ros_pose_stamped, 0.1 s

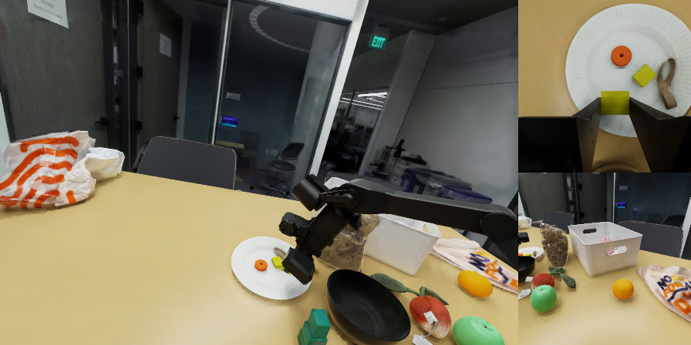R 402 371 70, 19 30 -94, 85 -53 0, 27. Camera 7 562 431, 93 -16 -32, -11 -98 19
pose: {position: {x: 0.4025, y: 0.3707, z: 0.0696}, orientation: {x: -0.860, y: -0.478, z: -0.156, w: 0.087}}
gripper: {position: 0.0268}

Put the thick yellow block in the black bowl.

pose: {position: {x: 0.3736, y: 0.3193, z: 0.0999}, orientation: {x: -0.865, y: -0.480, z: -0.130, w: 0.073}}
gripper: {position: 0.0000}
